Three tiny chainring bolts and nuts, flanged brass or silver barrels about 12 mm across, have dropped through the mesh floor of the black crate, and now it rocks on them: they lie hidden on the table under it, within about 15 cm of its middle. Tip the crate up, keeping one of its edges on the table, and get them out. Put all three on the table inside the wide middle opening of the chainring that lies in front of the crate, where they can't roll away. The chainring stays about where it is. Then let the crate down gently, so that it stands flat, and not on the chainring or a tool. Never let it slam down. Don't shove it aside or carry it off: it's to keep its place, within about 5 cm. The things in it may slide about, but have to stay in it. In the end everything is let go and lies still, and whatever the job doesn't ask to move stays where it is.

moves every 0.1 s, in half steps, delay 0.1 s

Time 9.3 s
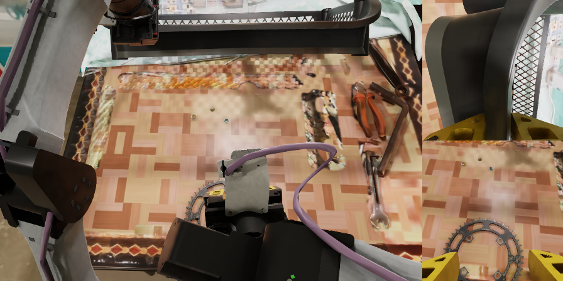C561 R505625300495568573600497509048 L469610370499588548501452588015

L500494469490506497500
L500494469490508497500
L500494469490508497500
L500494469490506497500
L500494467490506497500
L500494469490506497500
L500494469490508497500
L500494469490506497500
L500494467490508497500
L500494469490506497500
L500494469490506497500
L500494469490506497500
L500494469490508497500
L500494469490508497500
L499492471490506497500
L501492471490506497500
L501492471490506497500
L501494473492506498500
L500496475492508498500
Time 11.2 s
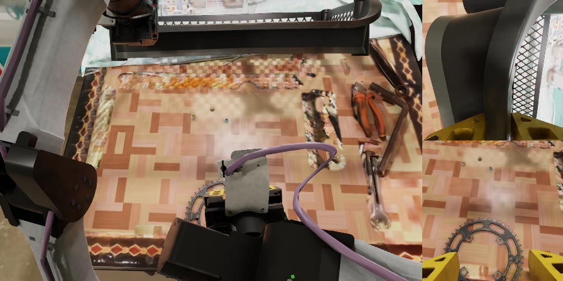C561 R505625300495568573600497509048 L469609369499588547501453588015

L500496477492508498500
L500496475492508498500
R498518522502496501484 L502498476492508498500
R498536547506490502484 L503496474492508498500
R495552565508484502491 L500498475492508498500
R481538549505482505500 L500496475492508498500
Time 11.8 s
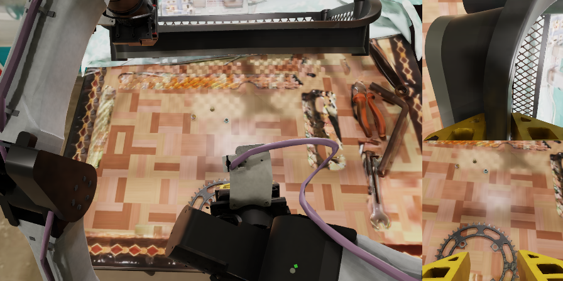C561 R508629304497567574600495508033 L469609369500588547501453588015

R464530551508476510500 L500498475492508498500
R458530559509474513500 L503496474492508498500
R465544570509472513500 L503498474492508498500
R465528555507476512500 L502496476492508498500
R457526555509472513500 L500498475492508498500
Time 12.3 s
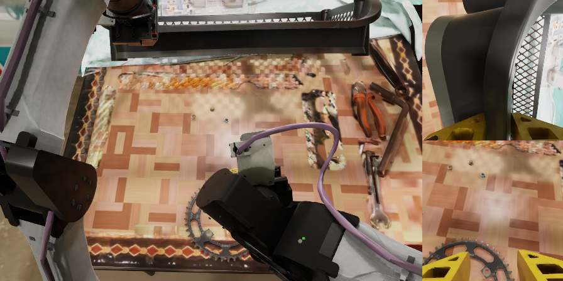C561 R510640315493566575599494515032 L469609369500588547501453588015

R453530560511472513500 L500498475492508498500
R461546570512470511500 L502498476492508498500
R463532554510474511500 L502498476492508498500
R458524557513472514500 L502498476492508498500
R455518563514472516500 L500498475492508498500
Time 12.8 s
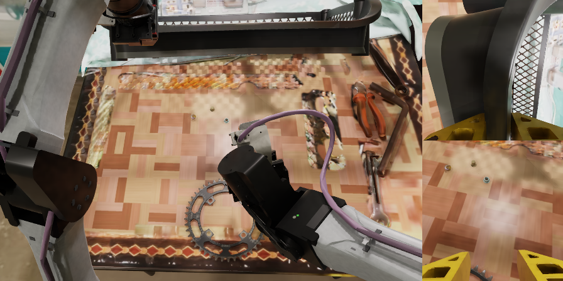C561 R509650326485565575597494524032 L469609369500588547501453588015

R460534572515470514500 L500496475492508498500
R465526555513474514500 L502496476492508498500
R463522554515472514500 L504496476492508498500
R459516562518472517500 L504496476492508498500
R463526571517472515500 L504496476492508498500
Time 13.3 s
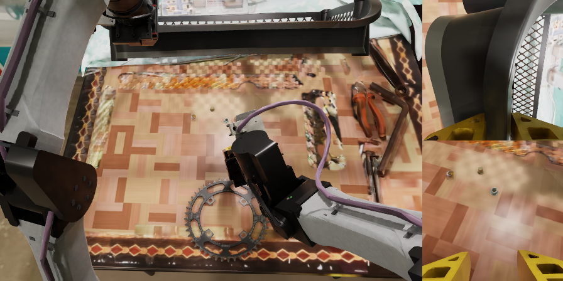C561 R508658337476562575594496533032 L469609369500588547501453588015

R466518557515474512500 L504496476492508498500
R462500552517474515500 L502496478492508498500
R457484553521476516500 L502496478494508498500
R460486552521478516500 L503496480494506498500
R466494543517482513500 L503496482496506501500
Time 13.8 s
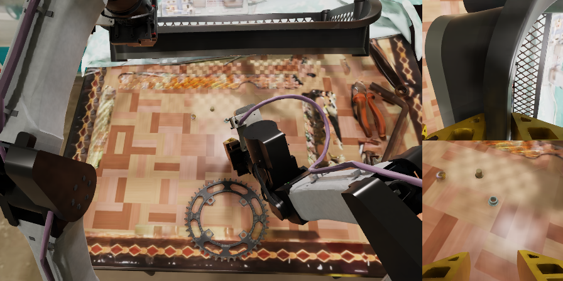C561 R507667346469560574591497541032 L469609368500589546501454589015

R471494534513482512500 L501496482496506501500
R472490530513484512500 L500496484496506501500
R472488528512486511500 L500496484496506501500
R473492524512486511500 L500496484496506501500
R476494523510486509500 L500496484496506501500
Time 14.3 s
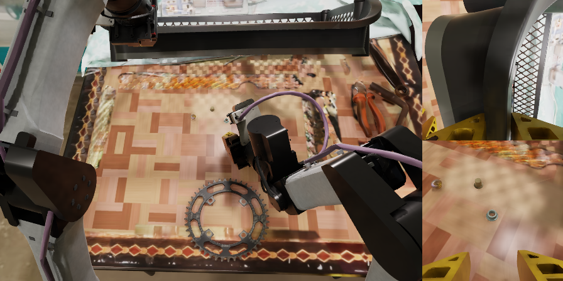C561 R506669351464556574589497545032 L469609368501589546501454589015

R477496523510488509500 L500496484496506501500
R478492519508490508500 L500496484496504501500
R478488515508490508500 L500496484496504501500
R479488511506490508500 L499496487
R479488509506492508500 L501496490
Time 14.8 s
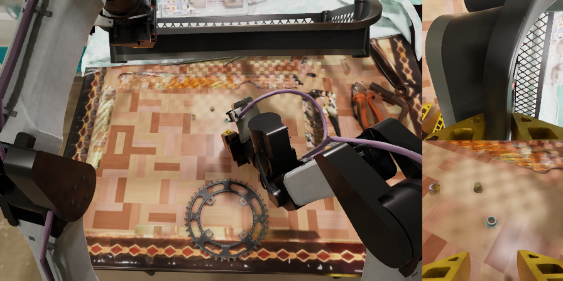C561 R505671353462555574588497547032 L469609368501589545501455589015

R481490508506492508500 L500496492
R482492506506492508500 L500498494
R482492506506492508500 L499498496
R482492506504492507500 L499498496
R483494504505492505500 L499498496
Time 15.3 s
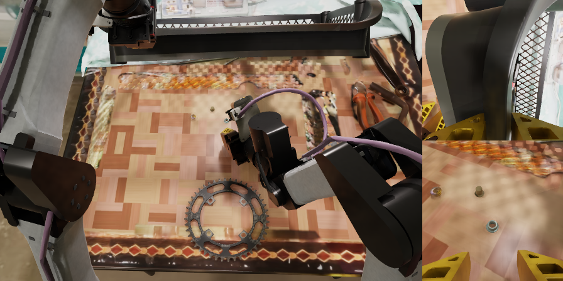C561 R505670354462554575588498547032 L469609367502590544501456590015

R483494504505492505500 L499498496
R484494504505492505500 L499498496
R484494506504494507500 L499498496
R483494504504494507500 L499498496
R484494504504494507500 L499498496
R484494504504494507500 L499498496
R483494504504492507500 L499498496
R483494504504492507500 L499498496
R483494504504494507500
R484494504504494507500
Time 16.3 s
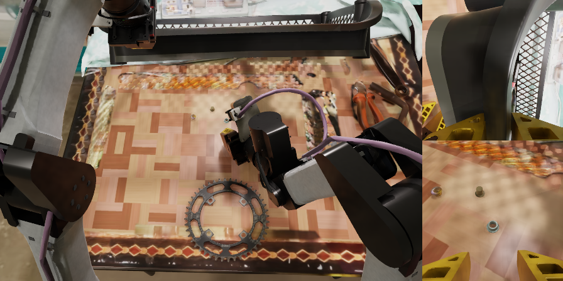C561 R505670354461554575588497547032 L469609366502590544502456590015

R484494506504494507500
R483494504504494507500
R483494504504494507500
R484494504504494507500
R483494504504492507500
R483494504504492507500
R483494504504492507500
R484494504504494507500
R477506531504494507500
R470520558504494507500
R471518556504494507500
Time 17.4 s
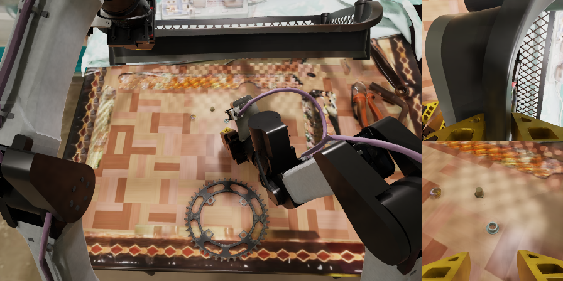C561 R504671356462554575588497547032 L469609366502590543502457590015

R470520542504492507500
R470518529504492507500
R470526521506490508500
R476534514505492505500
R481526503505492505475
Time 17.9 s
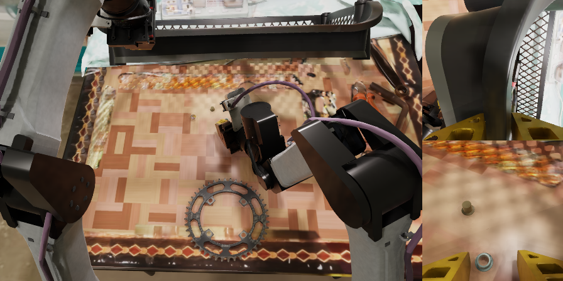C561 R502676364461553576588498547032 L469609366502590543502457590015

R485526496499492504475
R488526491496492501487
R490526489496492501500
R490526489496494501500
R490526489496494501500
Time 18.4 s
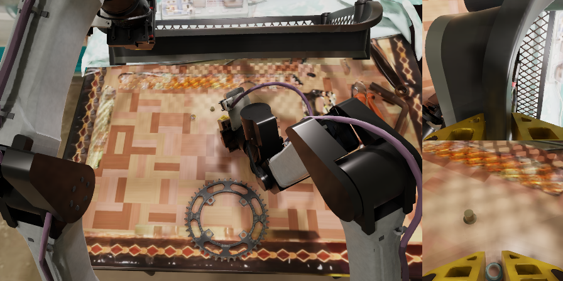C561 R501676365460550577588498548011 L469609366502590543502457590015

R490526489494494500504
R490526489494494500500
R498486475494494500500
R506446462494494500500
R506448462494494500500
R497454479501494504500
R490482491501494504500
R493512488496494501500
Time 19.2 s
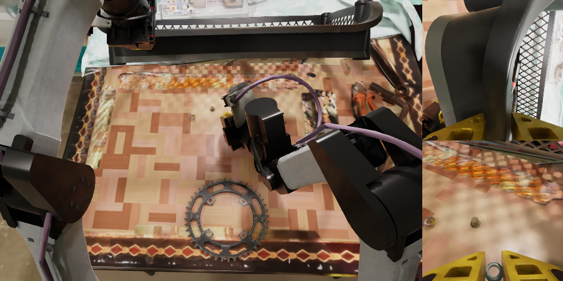C561 R502667362460551576588498548011 L469609366502590543503457590015

R492512490496494501500
R490508491497494503500
R490506491499494504500
R489504493499494504500
R489502493499494504500
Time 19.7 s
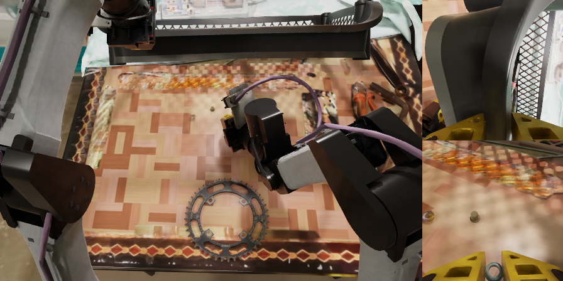C561 R503669361460552575588498548011 L469609366502590543503457590015

R489504493499494504500
R489502493501494504500
R489502493501494504500
R489502493501494504500
R489502493501494504500
R489502495501494504500
R489502495501494504500
R491500496501494504500
R491500496501494504500
R491500496501494504500
R490500497501494504500
R490500497501494504500
R490498497501494504500
R492498498501496502500
R492498498501496502500
R492500498
R485494469501496504500
R479490439501494504500
R476482417
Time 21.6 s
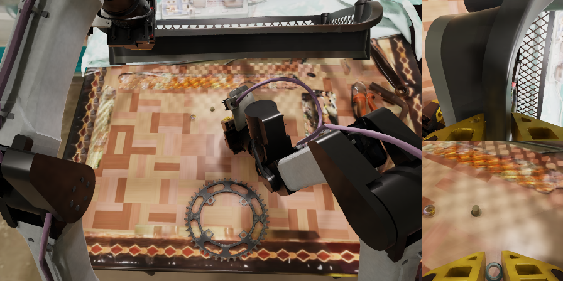C561 R503671358460555574588498548011 L469609366502590543503457590015

R471464437507496506500
R471456445506500508500
R476464442503504505500
R478476424495504503500
R484488436493502502500
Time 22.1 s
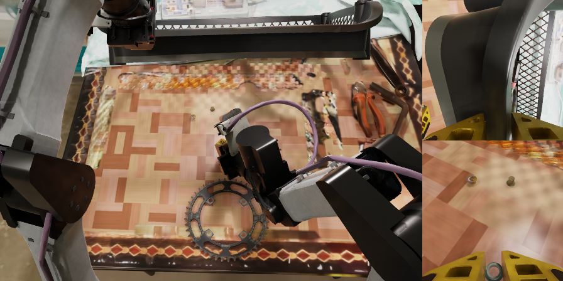C561 R499668343459556572586497551011 L469609366502590543503457590015

R488494435492504500500
R490500429488506497500
R487502414486506496500
R489500431488504499500
R495506433488506499500
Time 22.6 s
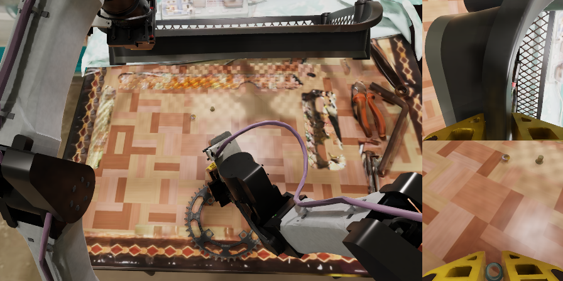C561 R495666328459560569585497553011 L469609366502590543503457590015

R496516429486508496500
R492520413485508494500
R493514432488506497500
R499526440492508498500
R503542443494510500500
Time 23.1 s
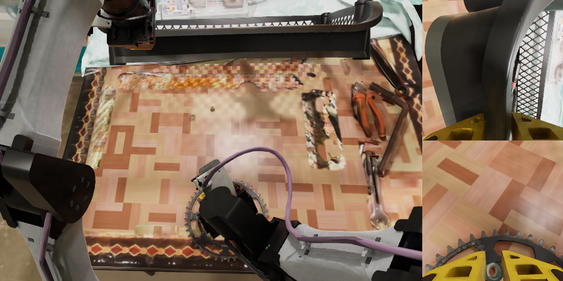C561 R491667314461565565584497554011 L469609366502590543503457590015

R503538455496508501500
R500534475497508503500
R500522500500508506500
R497516505502508507500
R497516503502504507500
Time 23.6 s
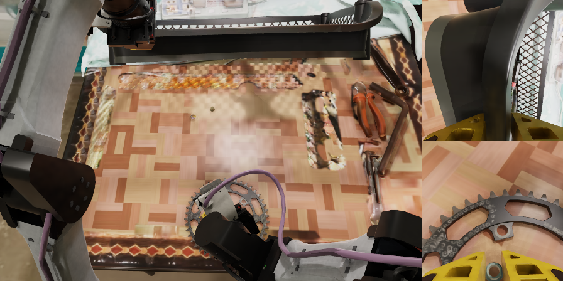C561 R492674307464568564585496552011 L469609366502590543503457590015

R495508503502504507514
R495502503502504507511
R496502501500502506507
R498504499
R498504499
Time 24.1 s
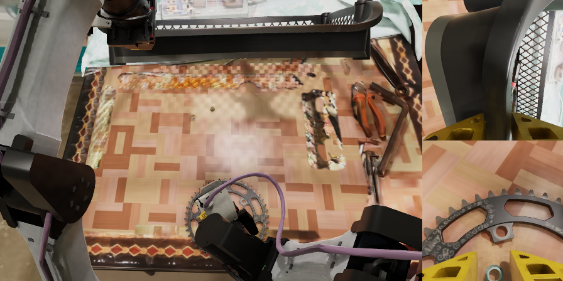C561 R492675308464567565586496551022 L469609366502590543503457590015

R497504497
R497474503
R496444507
R499438537503502505510
R495446565504500507510
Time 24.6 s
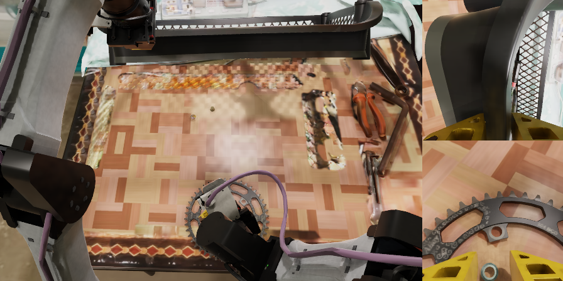C561 R493674308465567565586496551022 L469609366502590543503457590015

R500476572503498503506
R500500572502492501500
R489502576505488503500
R482496586508488508500
R473486563510488511500
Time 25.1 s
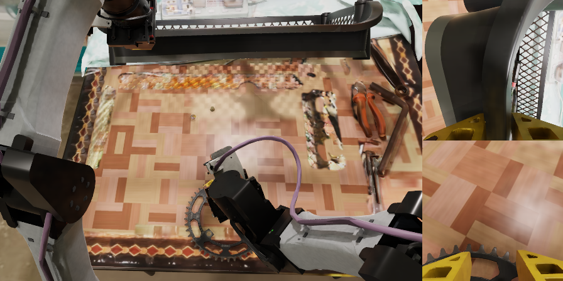C561 R497669324468566568589496546031 L469609366502590543503457590015

R469480564513488512500
R473482572513488512500
R477486589513488512500
R482486570512492511500
R478484569512490511500
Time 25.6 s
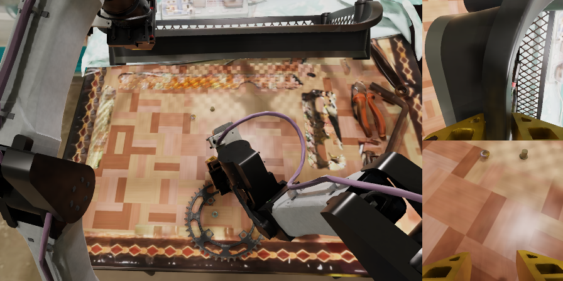C561 R498670338466562570589497546031 L469609366502590543503457590015

R477484573512488511500
R478488583513490512500
R484488568512492509500
R482490555510490509500
R479488548510490509500
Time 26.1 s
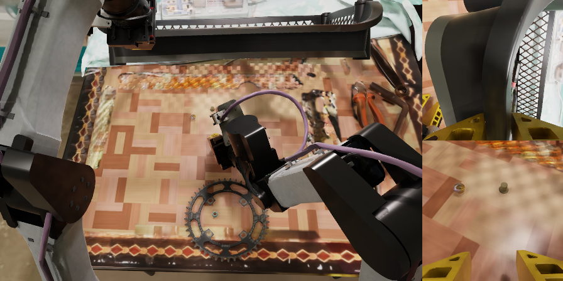C561 R498670351464558573589497546031 L469609366502590543503457590015

R481488549510490509500
R486490544508492508500
R485492535506492508500
R482492530506492508500
R483492527507492506500
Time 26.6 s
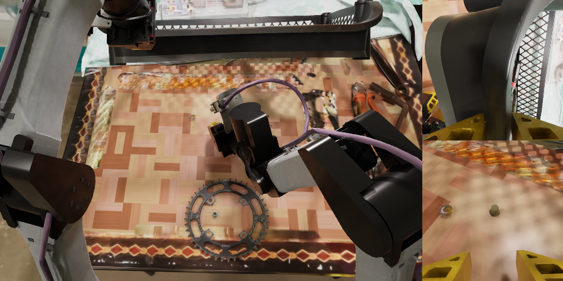C561 R498670358462556574588498547031 L469609366502590543503457590015

R485494525507494506500
R487494528507494506500
R487494528507494506500
R486492521507494506500
R486492515507494506500
